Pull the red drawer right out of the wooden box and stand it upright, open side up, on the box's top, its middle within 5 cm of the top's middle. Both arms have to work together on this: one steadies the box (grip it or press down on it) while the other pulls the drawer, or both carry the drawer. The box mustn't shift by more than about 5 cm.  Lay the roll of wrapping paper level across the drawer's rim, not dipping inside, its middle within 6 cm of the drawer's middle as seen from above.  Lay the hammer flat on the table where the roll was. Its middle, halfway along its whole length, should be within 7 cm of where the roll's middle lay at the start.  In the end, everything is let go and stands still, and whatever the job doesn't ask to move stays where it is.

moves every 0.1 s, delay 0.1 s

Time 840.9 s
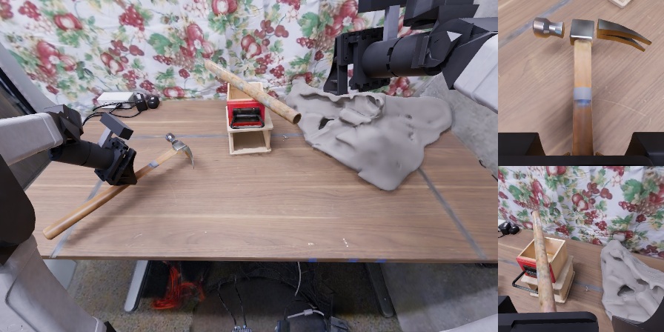C546 R547558366468541585594500535064 L419621351540579546573503432027

L534515489495505500490
L534515490495505501490
L541516486495505501490
L533515487495504501490
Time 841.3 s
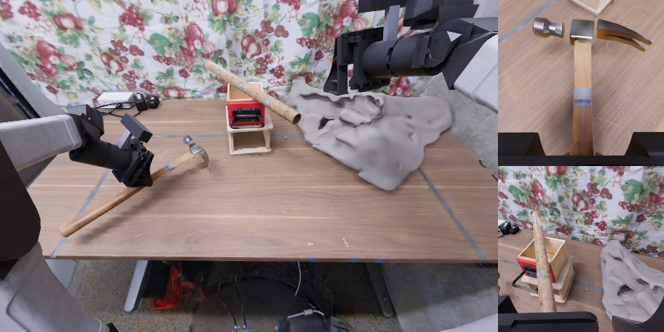C546 R547558366468541585594500535064 L430621350544579543567503426027

L534515487495504501490
L534515489496504501490
L538516488496505502490
L529516488495503502490
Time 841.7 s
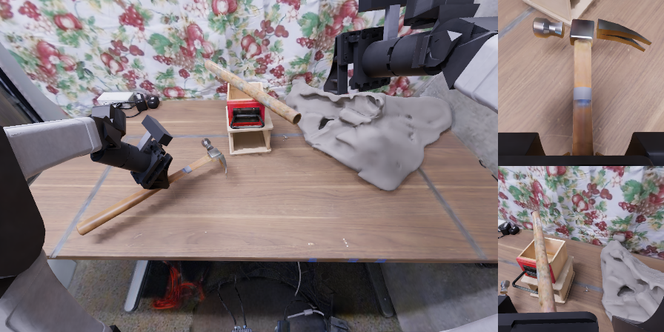C546 R547557366468541585594499535064 L442621348547579539561502421027

L532516488495504501490
L532516488495504502490
L537517487496504502490
L529516489496503502490
